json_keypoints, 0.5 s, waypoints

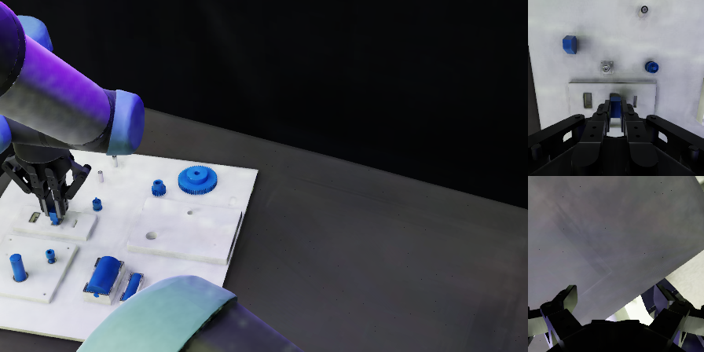R 328 -248 311, -1 1 -100, -67 -75 0, 85. L 448 464 51, 0 0 -100, 16 -99 -1, 11. Camera -317 -148 911, 71 26 -66, 34 -94 0
{"right": {"points": [329.3, -249.4, 430.6, 362.6, -209.3, 310.4, 292.6, -287.5, 310.8]}, "left": {"points": [448.7, 463.0, 170.9, 450.7, 448.1, 50.8, 445.8, 479.0, 50.9]}}

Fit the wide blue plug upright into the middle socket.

{"right": {"points": [329.3, -249.4, 430.5, 362.5, -209.3, 310.3, 292.5, -287.5, 310.7]}, "left": {"points": [448.8, 463.3, 161.4, 450.0, 453.8, 41.3, 446.8, 473.9, 41.5]}}
